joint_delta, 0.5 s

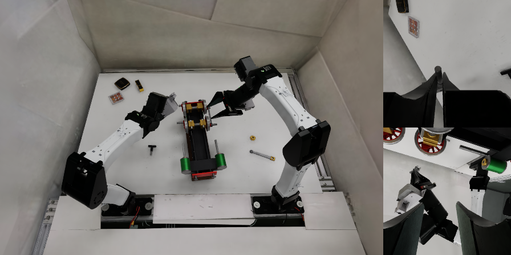R joints 23 104 106 -76 -34 95, 304 -43 264, -2 61 -79, -92 -31 -22, 47. L joints -28 80 59 -30 -28 36, 344 241 173, 72 16 -68, -52 -53 -67, 8. Camera -178 44 953, 51 0 -86, -1 -100 0

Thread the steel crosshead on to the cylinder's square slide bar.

R509509487496477545501 L377361399782412176492
